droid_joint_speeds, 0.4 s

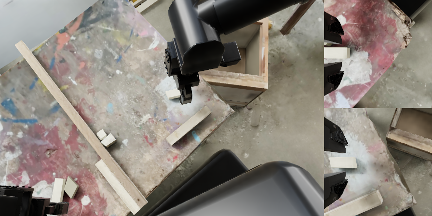R joints -82 -47 106 -108 100 -67 7, 343 -214 49, 0 1 -100, -90 45 0, 36. L joints -63 57 -83 -107 -87 -75 -26, 318 264 48, -1 -1 -100, 71 70 -1, 35. Camera 171 3 877, 19 -16 -97, -64 -77 0

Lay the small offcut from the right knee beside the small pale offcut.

[-0.01, 0.00, 0.01, 0.00, 0.00, 0.01, 0.00, 0.56, 0.00, 0.00, 0.00, 0.00, 0.00, 0.00, 0.00, 0.57]
